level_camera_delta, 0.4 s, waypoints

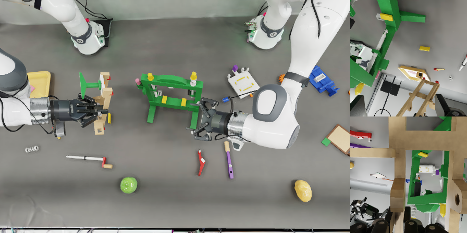R -293 719 276, 87 46 20, -27 9 96, 13. L 22 742 250, -78 51 35, -20 33 -92, 85. Camera 1061, -4 95 32, 100 4 0

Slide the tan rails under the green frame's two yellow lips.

R452497536464488479488 L492481519473526475501
